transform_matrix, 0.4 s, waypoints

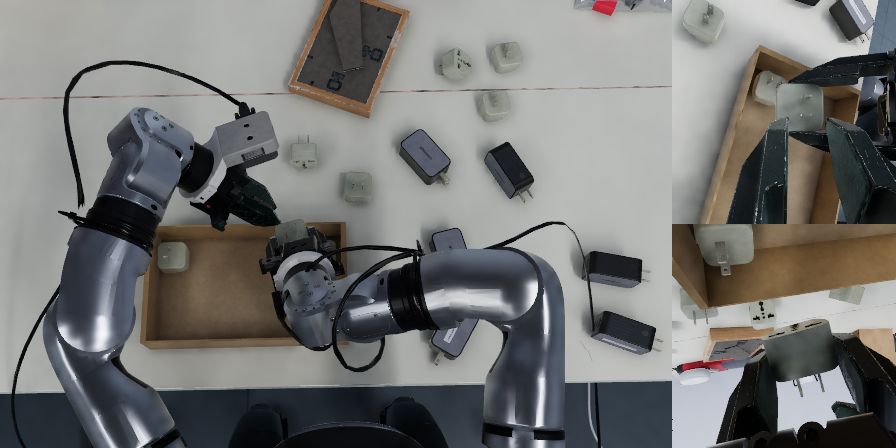R 306 55 110, 69 18 -70, -25 97 0, 36. L 322 78 157, -18 -64 -75, -88 -23 41, 20. Camera 54 11 917, 31 -1 -95, -2 -100 0
right matrix: -0.675 -0.252 0.693 0.306 -0.179 0.968 0.177 0.055 -0.716 -0.004 -0.698 0.110; gripper: 0.036
left matrix: 0.437 -0.882 -0.175 0.322 -0.730 -0.234 -0.642 0.078 0.525 0.409 -0.746 0.157; gripper: 0.020

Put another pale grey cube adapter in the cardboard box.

right matrix: -0.675 -0.251 0.694 0.305 -0.178 0.968 0.177 0.055 -0.716 -0.004 -0.698 0.110; gripper: 0.025
left matrix: 0.437 -0.882 -0.177 0.314 -0.730 -0.233 -0.642 0.054 0.524 0.410 -0.746 0.129
